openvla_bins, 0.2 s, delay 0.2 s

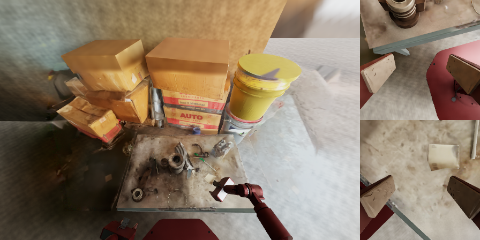R 237 466 838, -23 44 87, 71 -53 46, 74. L -289 594 701, 11 31 94, 96 21 -18, 74. Base. Camera 1014, 0 -66 -75

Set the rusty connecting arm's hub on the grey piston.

128 128 128 128 128 128 255 128 128 128 128 128 128 255 136 128 128
